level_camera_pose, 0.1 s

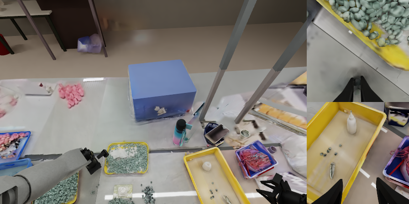R 485 794 149, -48 72 51, 73 0 68, 45. L -370 981 292, 0 100 2, 68 2 -73, 10. Base. Camera 995, -1 76 64, 100 2 0
R621698287452572551573500568045 L407745323500600502568502427010 B500500500

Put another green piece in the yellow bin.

L409743318500600499567499426004
